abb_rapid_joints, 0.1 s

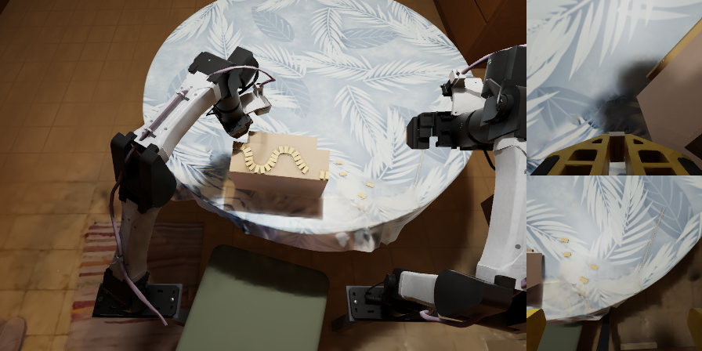R joints -13 76 98 -83 -5 -11, 273 -358 313, 50 -2 -87, -1 -100 2, 94. L joints -31 131 134 -83 -2 27, 413 72 150, 17 -6 -98, -83 -54 -11, 8. Camera -112 -23 841, 48 3 -87, 2 -100 -2
T_ROB_R: MoveAbsJ [-12.8,75.7,97.8,-82.9,-4.6,-11.0], vmax, fine, tool0;
T_ROB_R: g_MoveTo 94.0;
T_ROB_L: MoveAbsJ [-30.8,131.0,133.6,-82.7,-1.7,27.0], vmax, fine, tool0;
T_ROB_L: g_MoveTo 7.6;

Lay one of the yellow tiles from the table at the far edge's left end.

T_ROB_L: MoveAbsJ [-32.5,127.2,137.7,-84.0,0.5,40.0], vmax, fine, tool0;
T_ROB_L: g_MoveTo 3.1;
